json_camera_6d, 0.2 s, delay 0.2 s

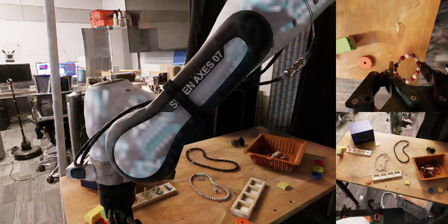R -93 280 470, 4 96 27, 59 19 -78, 52. Camera 466, -3 -97 -25
{"arm": {"position": [-0.093, 0.280, 0.470], "rotation": [0.804, -0.194, 0.563, 0.593, 0.191, -0.782], "gripper": 0.052}}

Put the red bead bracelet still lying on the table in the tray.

{"arm": {"position": [-0.035, 0.245, 0.509], "rotation": [0.797, -0.179, 0.577, 0.603, 0.181, -0.777], "gripper": 0.012}}
